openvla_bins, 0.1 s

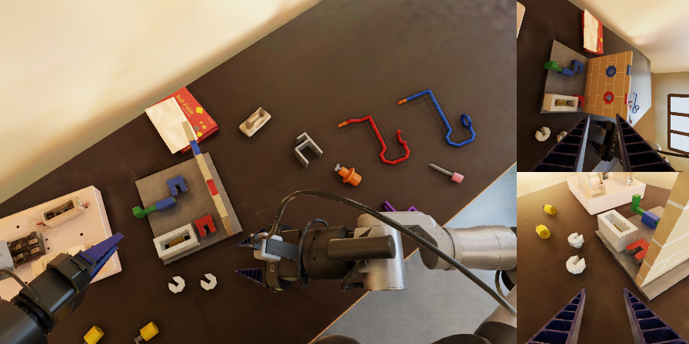R -37 172 759, -87 15 48, 6 -92 40, 50. L -227 112 593, 39 -53 75, 46 -60 -66, 37. Camera 810, 0 -35 -94

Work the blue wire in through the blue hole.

141 121 130 127 135 133 125 128 128 128 128 128 128 92
